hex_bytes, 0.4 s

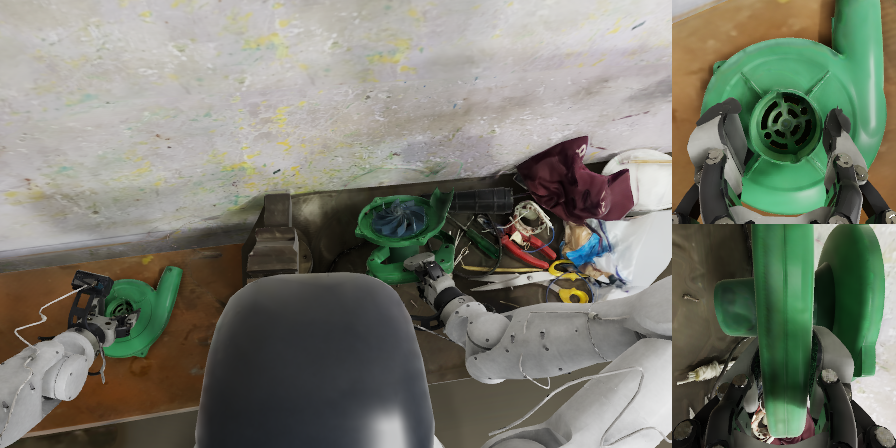R 147 1056 351, -42 52 75, -13 -85 52, 32. L -470 1151 285, 11 77 63, 98 3 -20, 64. Camera 1208, -1 92 39, 100 1 0

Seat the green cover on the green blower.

7A572B89754B9E26B3FFF800800800800800800D07
